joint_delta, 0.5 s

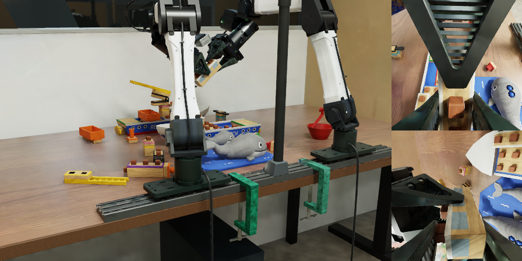R joints 15 109 107 -72 -48 23, 355 -23 268, -2 76 -65, -1 -65 -76, 43. L joints -17 106 96 -59 53 62, 355 10 247, -1 -82 -57, -100 0 2, 31. Camera -784 651 379, 86 -46 -24, -47 -88 0

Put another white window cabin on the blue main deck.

R500500500500501499514 L500498496504500499488
